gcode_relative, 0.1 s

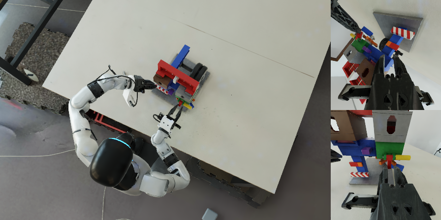R 339 -96 114, 99 -15 0, -15 -99 0, 17. L 383 48 131, 45 -71 -55, 40 71 -59, 22. Camera 27 -169 1398, 21 9 -97, 41 -91 0

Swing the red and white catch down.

T1 G91 G1 X-2.9 Y0.2 Z0.1 A0.0 B0.0 C0.0 S17.2
T2 G91 G1 X0.0 Y0.0 Z0.0 A0.0 B0.0 C0.0 S22.6
